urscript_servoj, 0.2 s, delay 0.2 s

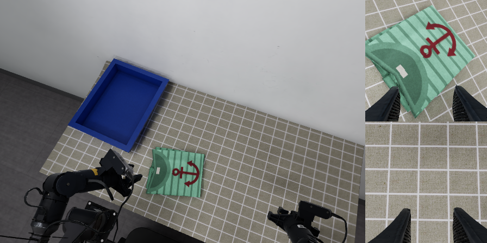R joints -7 61 -30 5 36 -9, 241 -304 127, 48 2 -88, 1 -100 -1, 31. L joints 11 44 -36 -41 66 42, 180 194 214, 47 -48 -74, -45 -85 27, 40. Camera 98 3 953, 37 13 -92, 34 -94 0
servoj([-0.1152, 1.0708, -0.5321, 0.0842, 0.6222, -0.1530]) # right
rq_move(175) # right
servoj([0.1850, 0.7653, -0.6293, -0.7171, 1.1455, 0.7333]) # left
rq_move(153) # left

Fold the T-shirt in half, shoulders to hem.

rq_move(173) # right
servoj([0.1803, 0.7528, -0.6313, -0.7212, 1.1275, 0.7321]) # left
rq_move(152) # left
